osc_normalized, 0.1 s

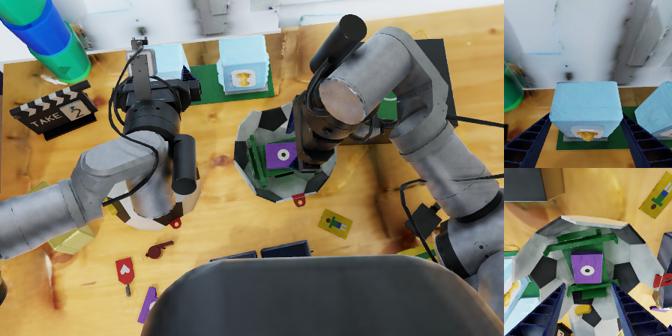R 380 -79 117, -1 19 -98, -100 -3 0, 62. L 540 161 116, 87 5 -49, 6 -100 0, 87. Camera 139 2 888, 26 -1 -97, -4 -100 0

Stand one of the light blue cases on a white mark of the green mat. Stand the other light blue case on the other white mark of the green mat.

[0.000, 0.000, 0.000, 0.002, 0.003, -0.003, -0.20, 0.007, -0.001, -0.001, 0.000, -0.006, -0.002, 0.10]
